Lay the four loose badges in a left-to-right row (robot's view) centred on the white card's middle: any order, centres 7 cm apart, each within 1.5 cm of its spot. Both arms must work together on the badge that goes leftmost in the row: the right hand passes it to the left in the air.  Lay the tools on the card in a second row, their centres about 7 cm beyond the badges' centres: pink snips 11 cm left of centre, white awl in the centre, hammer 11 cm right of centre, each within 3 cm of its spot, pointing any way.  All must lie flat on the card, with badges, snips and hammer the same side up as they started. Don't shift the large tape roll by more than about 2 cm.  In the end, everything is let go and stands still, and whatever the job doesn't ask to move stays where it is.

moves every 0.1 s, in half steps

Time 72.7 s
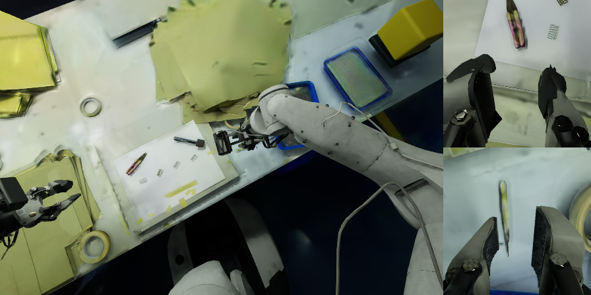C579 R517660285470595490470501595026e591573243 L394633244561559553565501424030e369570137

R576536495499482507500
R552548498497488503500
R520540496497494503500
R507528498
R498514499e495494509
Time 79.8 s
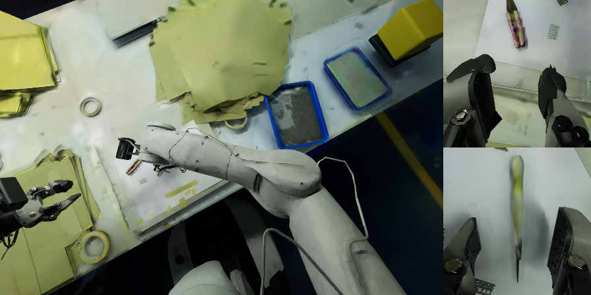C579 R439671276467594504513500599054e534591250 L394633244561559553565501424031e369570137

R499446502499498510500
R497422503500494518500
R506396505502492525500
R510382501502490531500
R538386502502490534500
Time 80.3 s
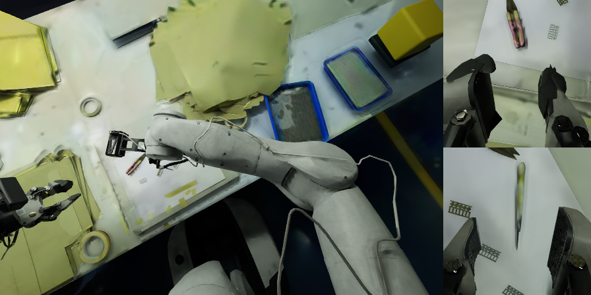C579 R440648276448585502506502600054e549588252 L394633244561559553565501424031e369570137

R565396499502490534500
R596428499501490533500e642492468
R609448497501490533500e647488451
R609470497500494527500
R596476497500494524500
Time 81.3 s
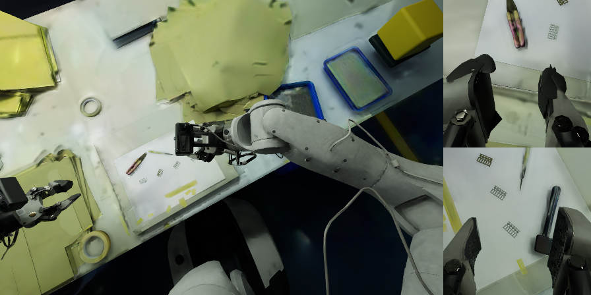C579 R474629275422562496495501600054e592577240 L394633244561559553565501424031e369570137

R503498500
hold
hold
hold
hold
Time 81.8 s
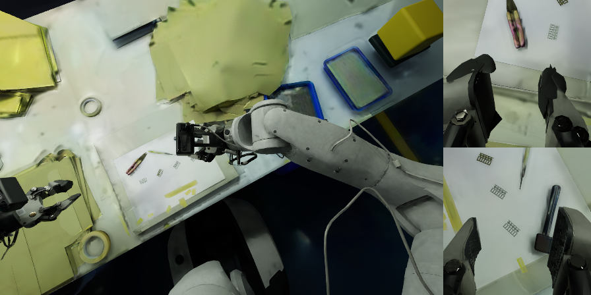C579 R474629275422562496495501600054e593577240 L394633244561559553565501424031e369570137

hold
hold
hold
hold
hold
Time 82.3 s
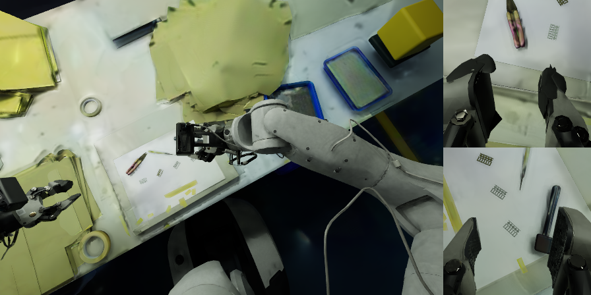C579 R474629275421562495495501600054e593577240 L394633244561559553565501424031e369570137

hold
hold
hold
hold
hold
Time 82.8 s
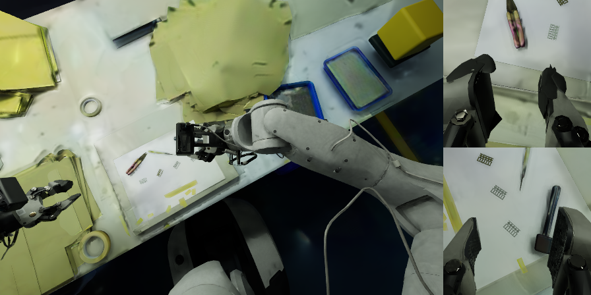C579 R474629275421562495495501600054e593577240 L394633244561559553565501424031e369570137

done
